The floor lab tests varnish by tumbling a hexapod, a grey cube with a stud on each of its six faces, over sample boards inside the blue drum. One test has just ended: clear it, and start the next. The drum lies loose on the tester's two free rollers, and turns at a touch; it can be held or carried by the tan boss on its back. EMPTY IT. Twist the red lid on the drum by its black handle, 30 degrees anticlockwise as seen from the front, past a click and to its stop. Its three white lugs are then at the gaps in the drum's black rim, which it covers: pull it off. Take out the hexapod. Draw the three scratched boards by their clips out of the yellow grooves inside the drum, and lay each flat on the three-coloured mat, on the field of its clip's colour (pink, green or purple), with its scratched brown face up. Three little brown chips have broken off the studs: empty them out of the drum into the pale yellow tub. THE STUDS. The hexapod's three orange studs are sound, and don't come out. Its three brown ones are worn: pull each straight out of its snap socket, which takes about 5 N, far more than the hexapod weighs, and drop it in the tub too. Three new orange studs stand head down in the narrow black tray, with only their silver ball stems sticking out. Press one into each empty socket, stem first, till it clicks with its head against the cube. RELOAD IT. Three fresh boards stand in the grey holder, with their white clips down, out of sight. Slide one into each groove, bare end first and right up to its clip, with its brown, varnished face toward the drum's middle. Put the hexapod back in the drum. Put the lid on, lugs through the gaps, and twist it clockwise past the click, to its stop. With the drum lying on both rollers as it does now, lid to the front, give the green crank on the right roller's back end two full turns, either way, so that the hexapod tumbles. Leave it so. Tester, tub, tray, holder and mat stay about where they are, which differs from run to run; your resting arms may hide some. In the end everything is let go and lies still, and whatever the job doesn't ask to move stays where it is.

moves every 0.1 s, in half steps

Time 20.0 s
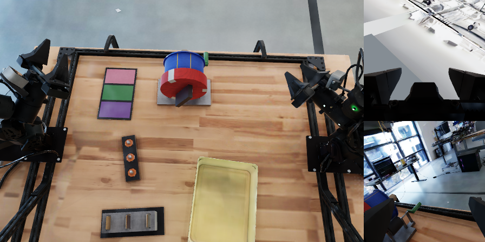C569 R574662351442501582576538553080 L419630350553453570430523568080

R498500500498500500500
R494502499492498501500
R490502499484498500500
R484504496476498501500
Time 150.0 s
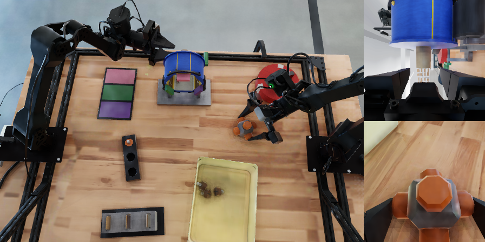C569 R544709322425562476470500595078 L489682382593501463499600500050

R500498498489498539500
R498496500493498523500
R498498500497498508500
hold
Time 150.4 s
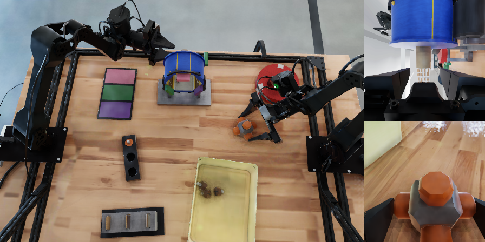C569 R544709322418551473469500595079 L489682382593501463499600500050

hold
hold
hold
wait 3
R502498500500500500460
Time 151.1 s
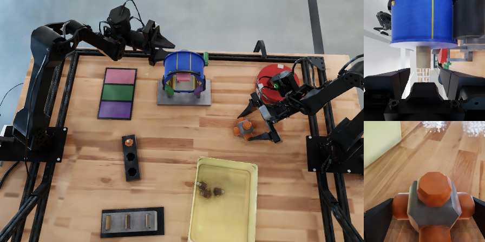C569 R544709322418551473469500595077 L489682382593501463499600500050

R502500500500500500460
R500500500500500500460
R498500500500500502460
R500500500500500500460
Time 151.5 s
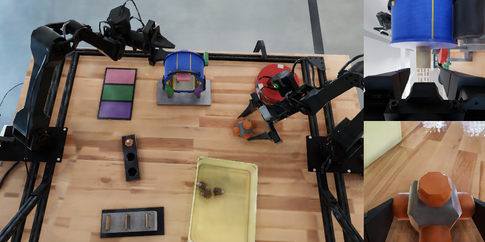C569 R544709322418550473469500595076 L489682382593501463499600500050

R496474498
R494448497
R466452496502504498490
R440470492501508496490
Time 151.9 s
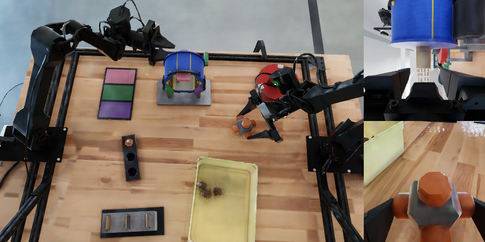C569 R540702321418552474470500595076 L489682382593501463499600500050

R442482493500506498490
R442486497502506498490
R434492494502506496490
R424490492502508496490
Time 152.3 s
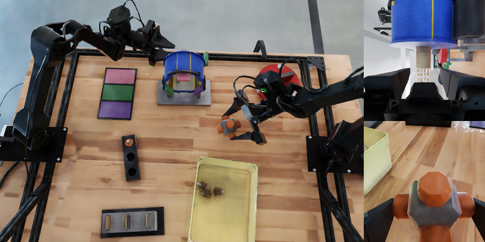C569 R527700320419555479474499597076 L489682382593501463499600500050

R426488495501510496490
R426490493501508496490
R426490495502508496490
R426490493502508496490
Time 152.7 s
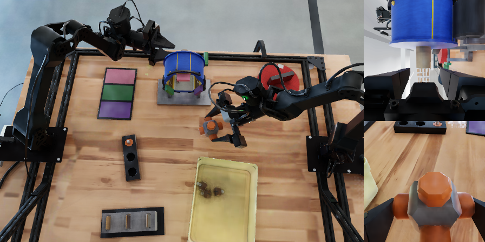C569 R513699319420558484479498598076 L489682382593501463499600500050

R428490493501508496490
R428490493498508498490
R428490495500510500490
R426490493500510500490
